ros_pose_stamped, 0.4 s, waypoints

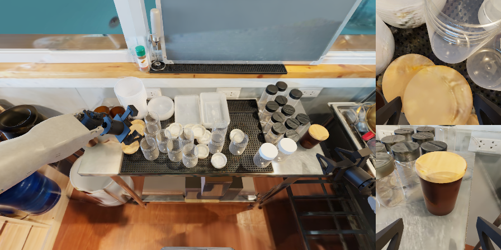R 477 -478 68, 91 28 -31, 30 -96 1, 82. L 585 293 50, 37 -44 -82, -76 -64 0, 80. Base. Head 0 55. Camera 158 60 721, 57 1 -82, 1 -100 0
right_pose: {position: {x: 0.4774, y: -0.4777, z: 0.0683}, orientation: {x: -0.801, y: -0.123, z: -0.580, w: 0.084}}
right_gripper: {position: 0.0823}
left_pose: {position: {x: 0.5852, y: 0.2935, z: 0.0498}, orientation: {x: 0.864, y: -0.402, z: 0.274, w: 0.126}}
left_gripper: {position: 0.0802}
base: {forward: 0.0000, left: 0.0000, turn_left: 0.000}
head: {pan: 0.000, tilt: 0.966}

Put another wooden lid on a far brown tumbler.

right_pose: {position: {x: 0.4773, y: -0.4777, z: 0.0682}, orientation: {x: -0.801, y: -0.123, z: -0.580, w: 0.085}}
right_gripper: {position: 0.0838}
left_pose: {position: {x: 0.5859, y: 0.2933, z: 0.0498}, orientation: {x: 0.864, y: -0.402, z: 0.277, w: 0.125}}
left_gripper: {position: 0.0390}
base: {forward: -0.0003, left: 0.0002, turn_left: 0.000}
